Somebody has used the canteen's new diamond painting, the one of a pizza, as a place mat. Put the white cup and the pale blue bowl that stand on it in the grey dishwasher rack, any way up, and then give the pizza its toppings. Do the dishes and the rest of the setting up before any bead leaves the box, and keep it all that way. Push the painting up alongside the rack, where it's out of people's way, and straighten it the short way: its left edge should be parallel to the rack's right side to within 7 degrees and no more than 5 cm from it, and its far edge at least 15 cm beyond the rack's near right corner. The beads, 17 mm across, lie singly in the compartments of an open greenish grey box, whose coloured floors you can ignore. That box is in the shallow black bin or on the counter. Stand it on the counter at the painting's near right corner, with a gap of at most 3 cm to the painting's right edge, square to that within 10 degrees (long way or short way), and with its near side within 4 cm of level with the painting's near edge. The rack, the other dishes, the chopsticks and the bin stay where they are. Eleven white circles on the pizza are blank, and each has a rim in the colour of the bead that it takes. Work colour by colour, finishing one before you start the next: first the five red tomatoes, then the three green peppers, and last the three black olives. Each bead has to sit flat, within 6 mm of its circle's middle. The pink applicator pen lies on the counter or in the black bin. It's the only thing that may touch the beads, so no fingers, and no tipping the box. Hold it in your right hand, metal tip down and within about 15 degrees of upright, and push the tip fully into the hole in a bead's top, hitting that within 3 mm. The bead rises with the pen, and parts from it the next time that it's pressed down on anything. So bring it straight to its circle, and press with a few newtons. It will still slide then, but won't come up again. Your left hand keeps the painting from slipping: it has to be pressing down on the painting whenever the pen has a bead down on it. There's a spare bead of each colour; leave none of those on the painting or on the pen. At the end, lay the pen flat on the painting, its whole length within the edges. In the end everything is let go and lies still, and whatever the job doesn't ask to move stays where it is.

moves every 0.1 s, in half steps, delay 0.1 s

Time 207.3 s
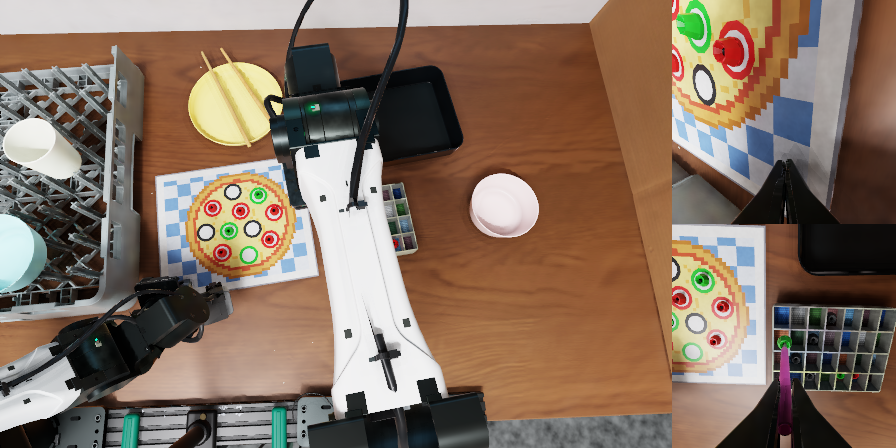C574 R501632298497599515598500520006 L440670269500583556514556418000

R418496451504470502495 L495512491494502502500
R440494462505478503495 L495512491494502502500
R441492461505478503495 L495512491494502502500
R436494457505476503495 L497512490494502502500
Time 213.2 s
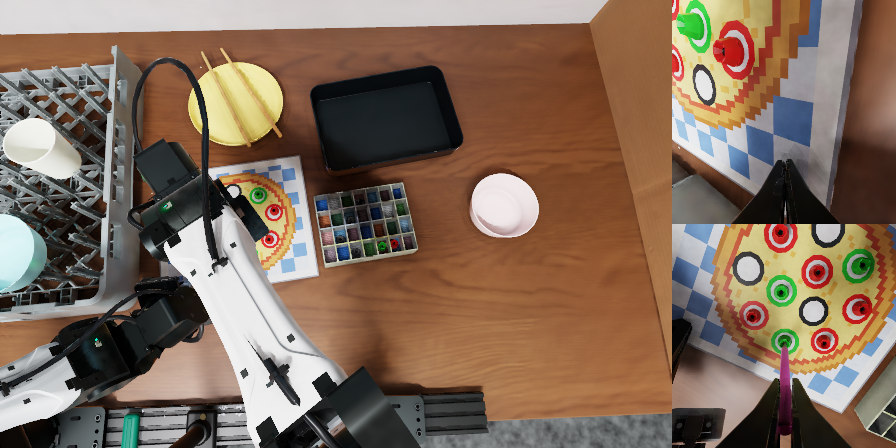C574 R466645282489598514580500560006 L440670269500583556514556418000

R523416509512508508495 L495512491494502502500
R544442518491516495495 L495512491494502502500
R561458533488526492495 L495512491494502502500
R570464546496530498495 L497512490494502502500
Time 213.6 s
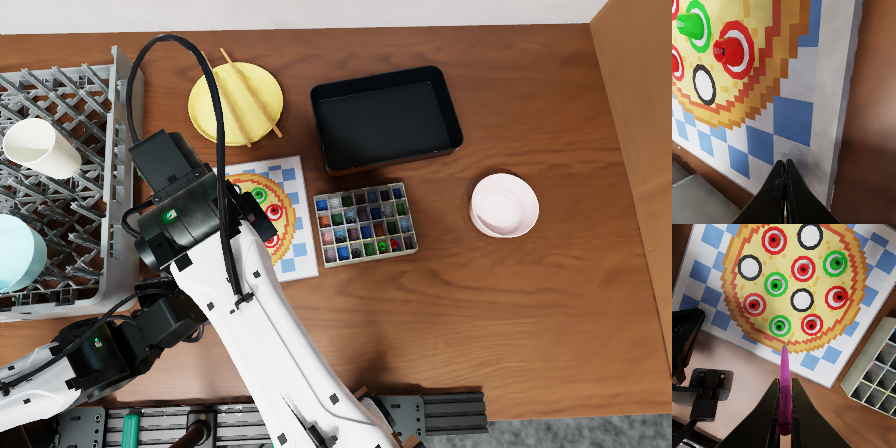C574 R471634281489598515583500556006 L440670269500583556514556418000

R557474534500524500495 L497512490494502502500
R560478528504526502495 L495512491494502502500
R567480525507528502495 L495512491494502502500
R575480521507530502495 L495512491494502502500
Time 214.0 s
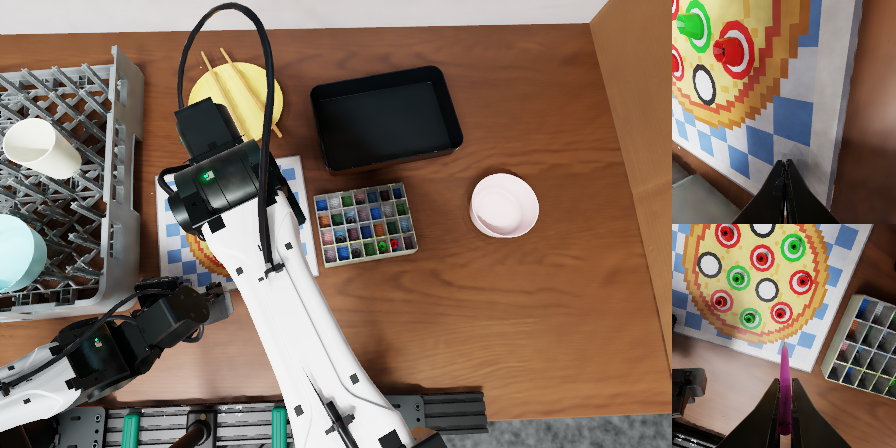C574 R482633285493599513591500542006 L440670269500583556514556418000

R583482512507532502495 L497512490494502502500
R588486505506532501495 L497512490494502502500
R583488503506530501495 L495512491494502502500
R585490505506530501495 L495512491494502502500
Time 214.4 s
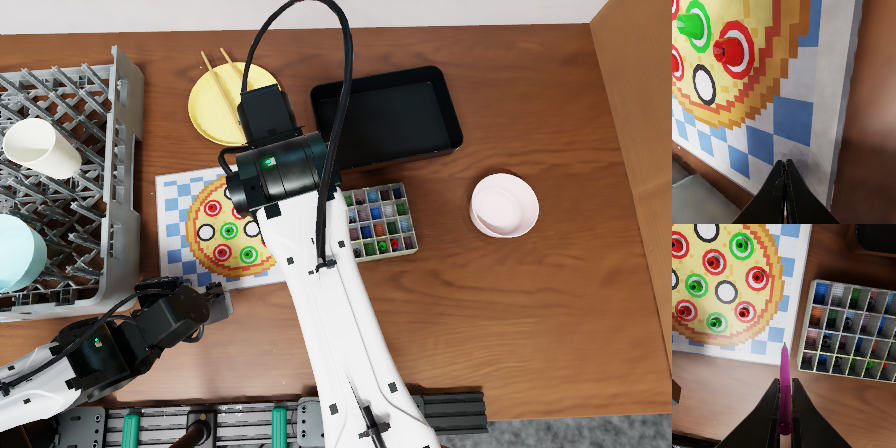C574 R494633287495599515596500528006 L440670269500583556514556418000

R586490504506530501495 L495512491494502502500
R585488505506530501495 L497512490494502502500
R551494505506518501495 L497512490494502502500
R520502502507506499495 L495512491494502502500
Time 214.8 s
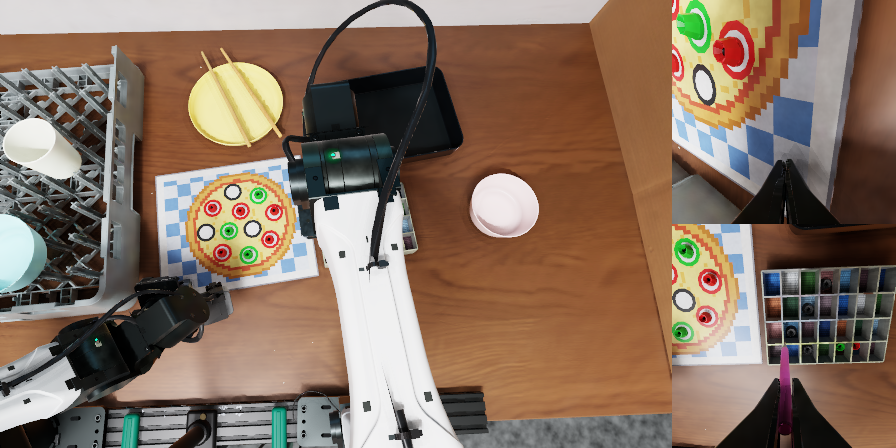C574 R508633288498599514599501510006 L440670269500583556514556418000

R506516501507500499495 L495512491494502502500
R506520498506500501495 L495512491494502502500
R506518498 L495512491494502502500
R504506499506500501495 L495512491494502502500
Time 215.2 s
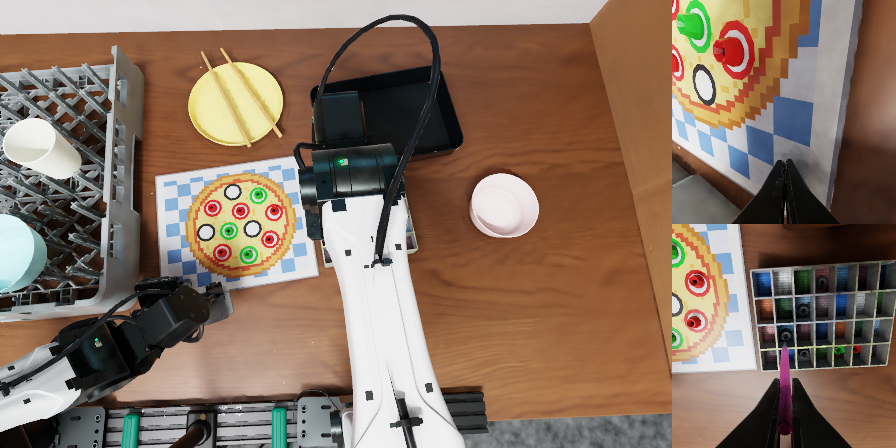C574 R508639288498599515599501510006 L440670269500583556514556418000

R506502501507500499495 L497512490494502502500
R505502503507500499495 L497512490494502502500
R505504503507500499495 L495512491494502502500
R507502505506500501495 L495512491494502502500
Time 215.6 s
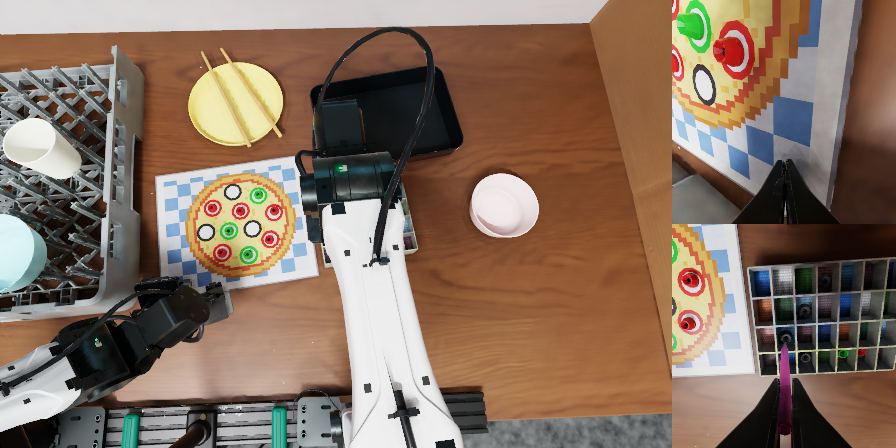C574 R508641288498599515599501510006 L440670269500583556514556418000

R507504505 L495512491494502502500
R505504506 L497512490494502502500
R505502503 L497512490494502502500
R506500501 L495512491494502502500
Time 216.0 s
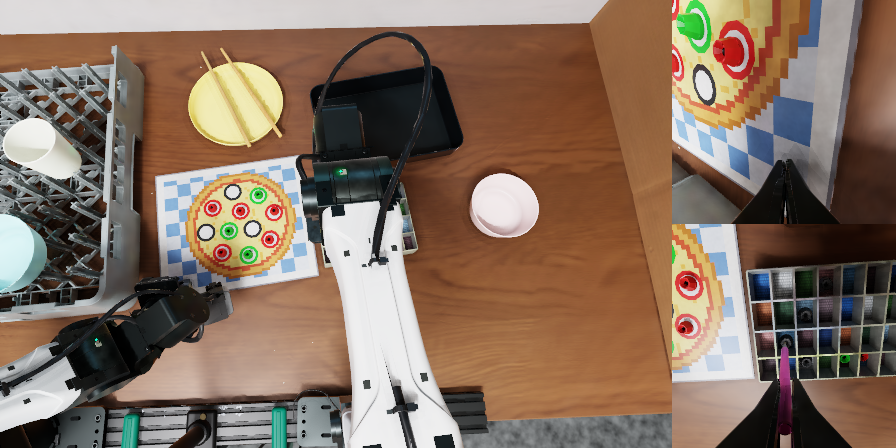C574 R508642288498599516599501510006 L440670269500583556514556418000

R505498503 L495512491494502502500
R505496503 L495512491494502502500
R505496503 L497512490494502502500
R505496503 L497512490494502502500
R504496502 L495512491494502502500
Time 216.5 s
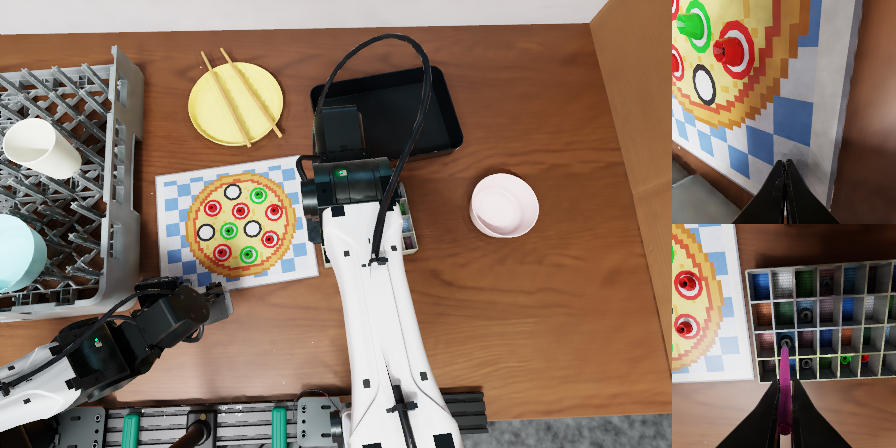C574 R508643288498599516599501510006 L440670269500583556514556418000

R506496501 L495512491494502502500
R503496500 L495512491494502502500
R503496500 L497512490494502502500
R500494500 L495512491494502502500
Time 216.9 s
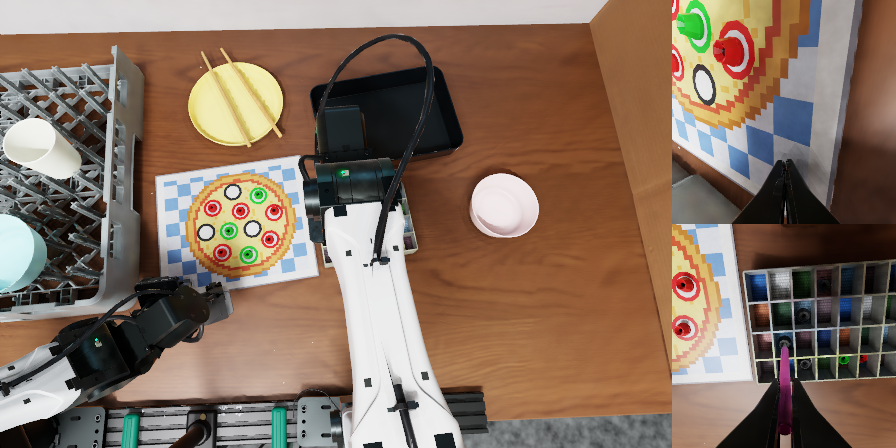C574 R508643288498599516600501510006 L440670269500583556514556418000

R500494500 L495512491494502502500
R500496500 L495512491494502502500
L497512490494502502500
L497512490494502502500
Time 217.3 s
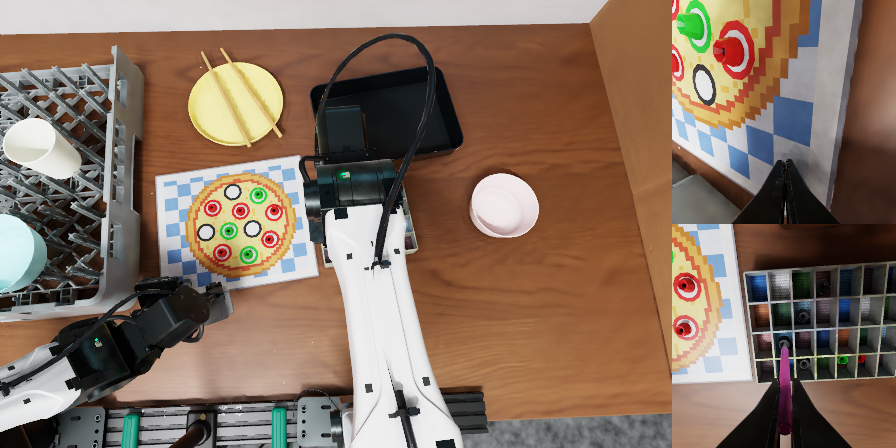C574 R508642288498598517599500510006 L440670269500583556514556418000

L495512491494502502500
R500508500497500500495 L495512491494502502500
R499514498494500499495 L495512491494502502500
R499520498492500499495 L497512490494502502500
R499520498492500499495 L497512490494502502500
R497526497489500499495 L495512491494502502500
R497530497487500497495 L495512491494502502500
R497532497486500499495 L495512491494502502500
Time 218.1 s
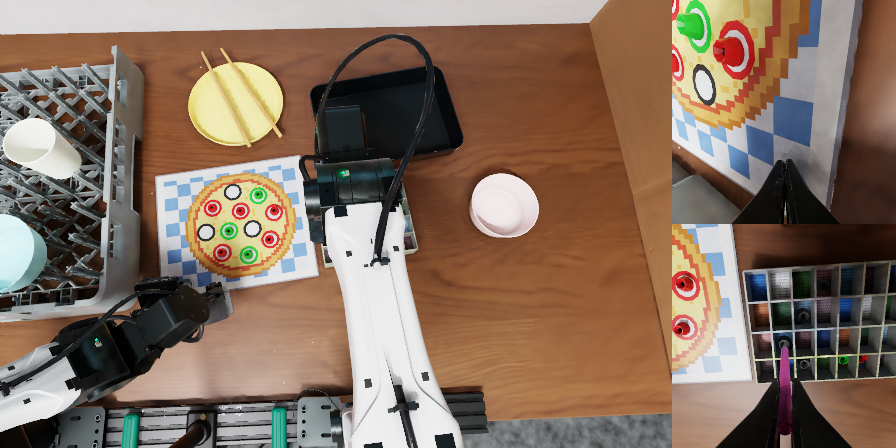C574 R508643288498599516599500510006 L440670269500583556514556418000

R497528497489500499495 L497512490494502502500
R497520497492500499495 L497512490494502502500
R497516497493500498495 L495512491494502502500
R497516497493500498495 L495512491494502502500
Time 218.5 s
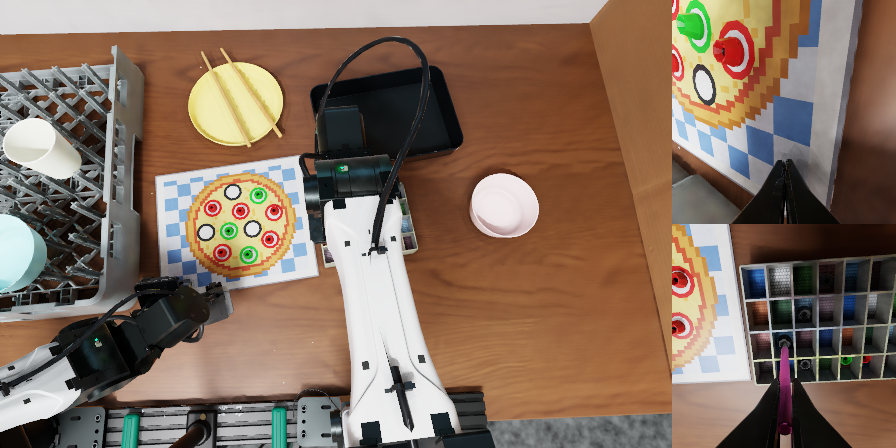C574 R508645288498599513599500510006 L440670269500583556514556418000

R497516497493500498495 L495512491494502502500
R499516498493500498495 L497512490494502502500
R499512498 L497512490494502502500
R502508499 L495512491494502502500
R502508499 L495512491494502502500
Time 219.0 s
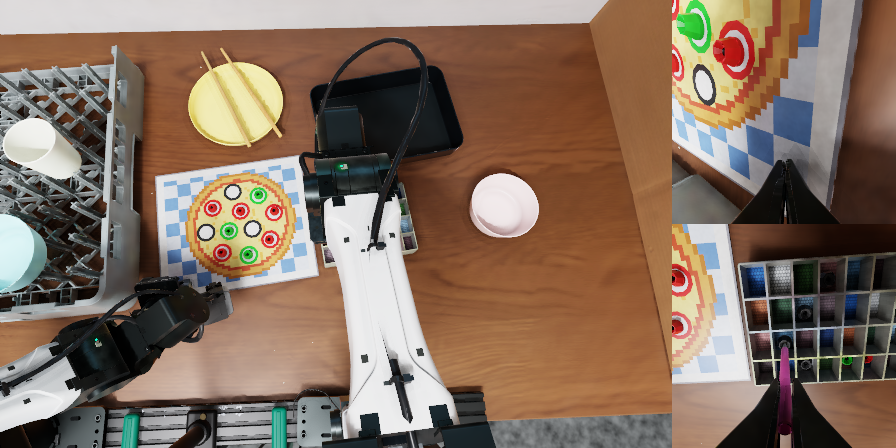C574 R508646288498599512599501510006 L440670269500583556514556418000

R502508499 L495512491494502502500
R500486500506500501495 L497512490494502502500
R497462503516500500495 L497512490494502502500
R499454498517500502495 L495512491494502502500
R499446496520500502495 L495512491494502502500
R498448491517498502495 L495512491494502502500
R500450487516500500495 L495512491494502502500
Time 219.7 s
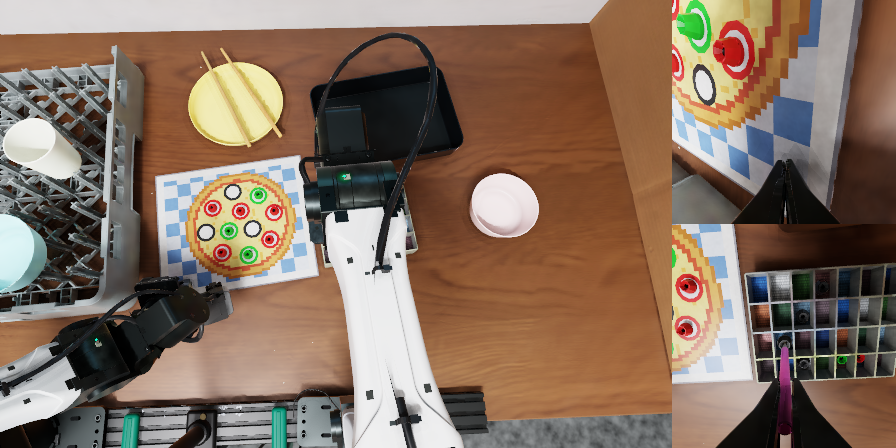C574 R508641288498598519599500510006 L440670269500583556514556418000

R498444486520500502495 L497512490494502502500
R500436487523500502495 L497512490494502502500
R480446507506492501495 L495512491494502502500
R459462529485486497495 L495512491494502502500
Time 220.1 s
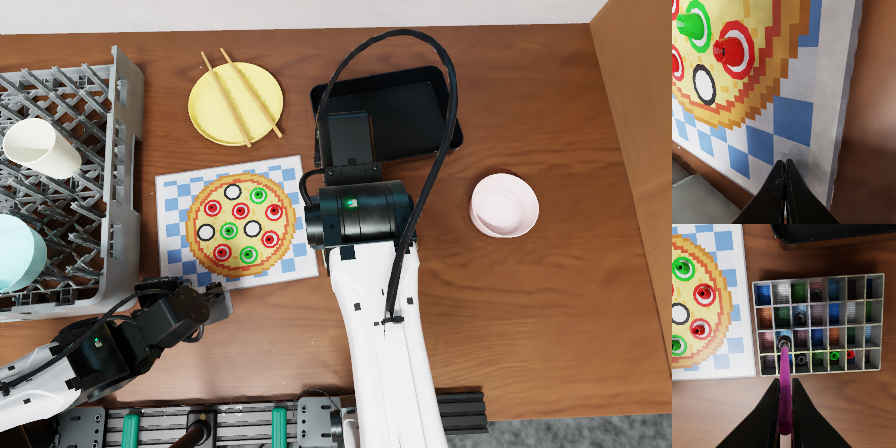C574 R508634286497596526599500511006 L440670269500583556514556418000

R435472554485482497495 L495512491494502502500
R423478561493480498495 L497512490494502502500
R435480544500484500495 L497512490494502502500
R434480542506486501495 L495512491494502502500
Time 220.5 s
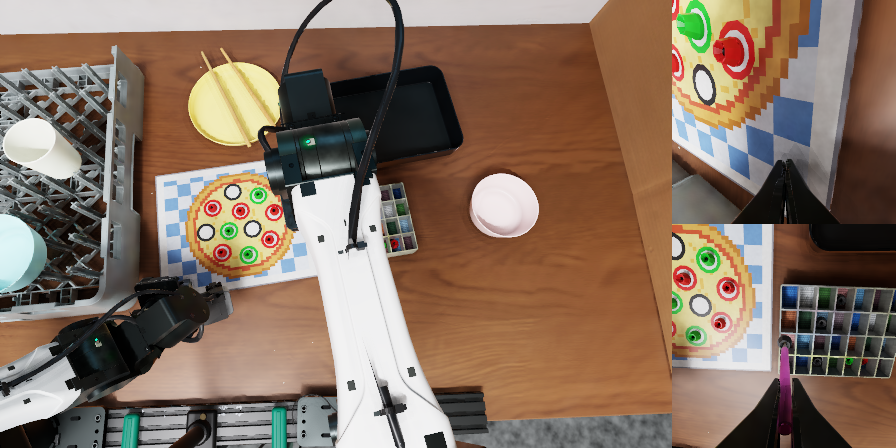C574 R497632293496599515597500523006 L440670269500583556514556418000

R428484542506486501495 L495512491494502502500
R425486541506486501495 L495512491494502502500
R424490540506486501495 L497512490494502502500
R422490541506486501495 L497512490494502502500
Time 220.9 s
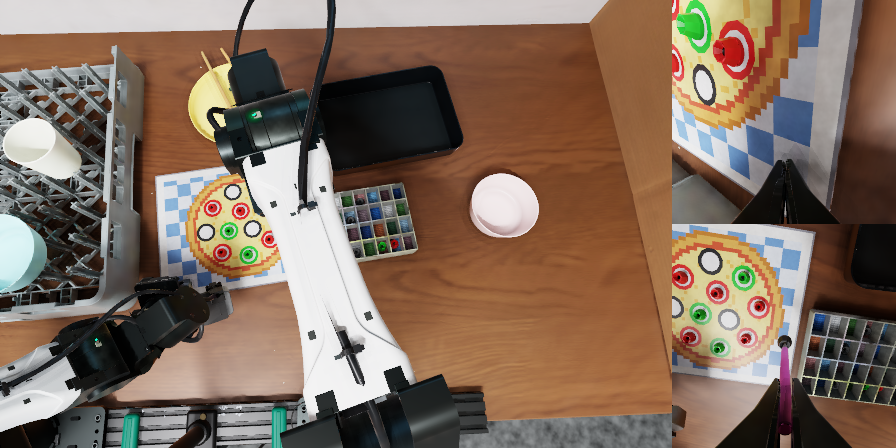C574 R488633297495599514595501531006 L440670269500583556514556418000

R424488540506486501495 L495512491494502502500
R422488541506486501495 L495512491494502502500
R422490541506486501495 L495512491494502502500
R424488540507486502495 L495512491494502502500
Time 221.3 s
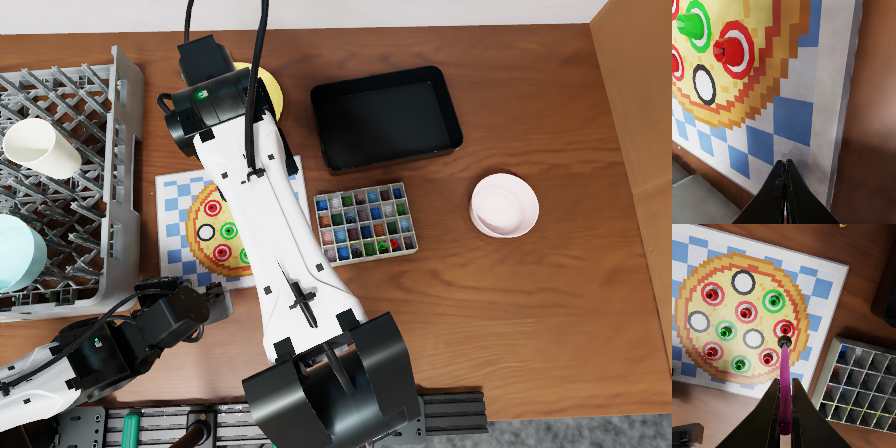C574 R474634304493599514591501541006 L440670269500583556514556418000

R423490538506486501495 L495512491494502502500
R420490538504484502495 L497512490494502502500
R421492540506484501495 L497512490494502502500
R446490526504488502495 L495512491494502502500
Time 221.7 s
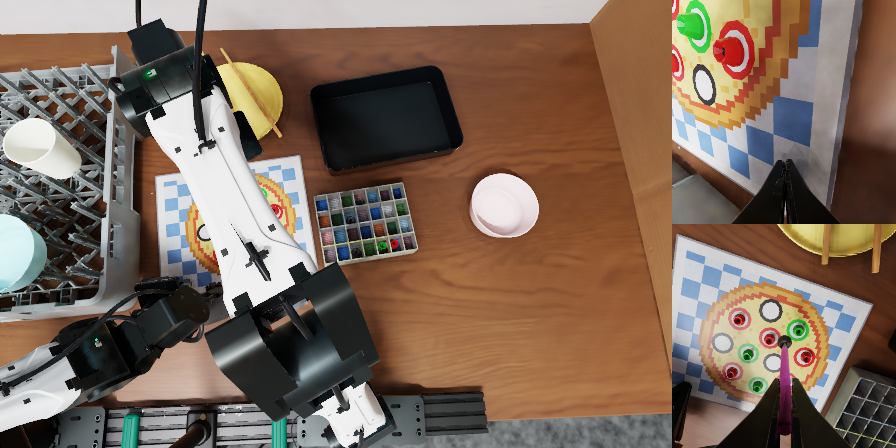C574 R462635309492599513588501548006 L440670269500583556514556418000

R466504518504492502495 L495512491494502502500
R477514514507494502495 L495512491494502502500
R477522514507494502495 L497512490494502502500
R483530504 L497512490494502502500
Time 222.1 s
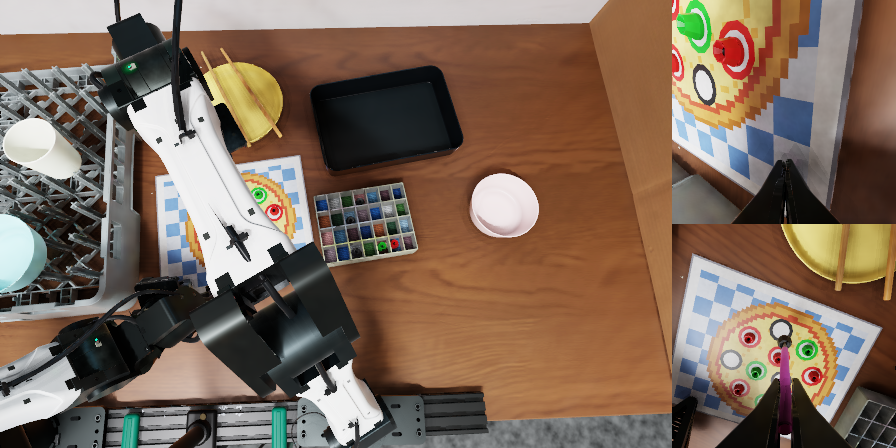C574 R458637312490598516587501550006 L440670269500583556514556418000

R489532496 L495512491494502502500
R490530498 L495512491494502502500
R493528495 L495512491494502502500
R492526496 L497512490494502502500
